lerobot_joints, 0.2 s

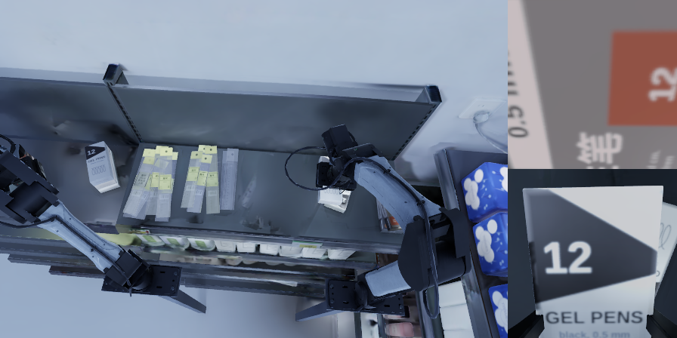R joints 22 89 63 -51 5 23, 301 -206 101, 25 0 -97, -4 -100 -1, 58. L joints 59 132 112 -66 2 24, 245 703 49, 6 4 -100, 57 -82 0, 66. Camera -114 1 930, 47 2 -88, 7 -100 1
{"right_j1.pos": 21.8, "right_j2.pos": 89.1, "right_j3.pos": 63.5, "right_j4.pos": -51.2, "right_j5.pos": 5.4, "right_j6.pos": 23.4, "right_grip.pos": 59, "left_j1.pos": 58.7, "left_j2.pos": 132.2, "left_j3.pos": 111.6, "left_j4.pos": -65.8, "left_j5.pos": 1.6, "left_j6.pos": 24.1, "left_grip.pos": 67}

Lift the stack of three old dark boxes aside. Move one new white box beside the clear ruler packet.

{"right_j1.pos": 29.5, "right_j2.pos": 92.3, "right_j3.pos": 64.4, "right_j4.pos": -50.6, "right_j5.pos": 7.7, "right_j6.pos": 32.5, "right_grip.pos": 40, "left_j1.pos": 61.8, "left_j2.pos": 140.5, "left_j3.pos": 126.0, "left_j4.pos": -72.7, "left_j5.pos": 1.7, "left_j6.pos": 28.2, "left_grip.pos": 41}
